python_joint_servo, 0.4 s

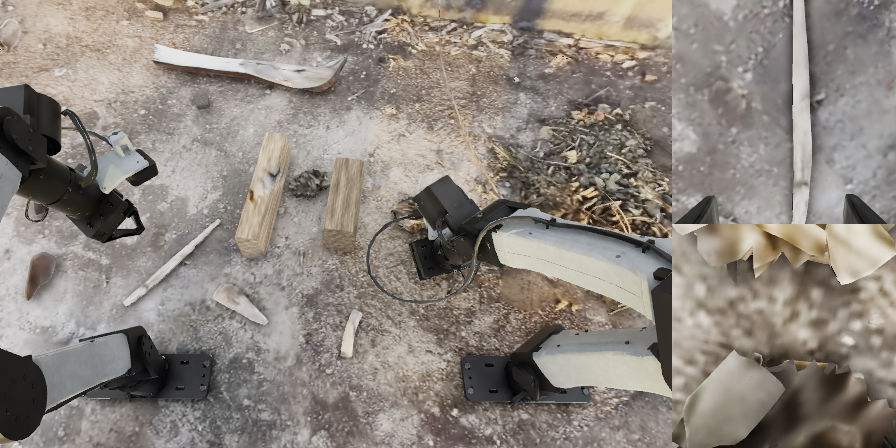R joints 35 79 35 -32 5 19, 209 -179 14, 24 7 -97, 28 -96 0, 58. L joints 14 70 65 -77 11 53, 213 329 163, 17 -15 -97, -64 -77 1, 47. Camera -80 -6 711, 46 1 -89, 1 -100 -1
right.servo_j([0.616, 1.378, 0.615, -0.566, 0.080, 0.325])
right.gripper.move(0.058)
left.servo_j([0.238, 1.222, 1.126, -1.339, 0.190, 0.919])
left.gripper.move(0.047)

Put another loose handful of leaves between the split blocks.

right.servo_j([0.613, 1.336, 0.677, -0.700, 0.068, 0.306])
right.gripper.move(0.053)
left.gripper.move(0.046)
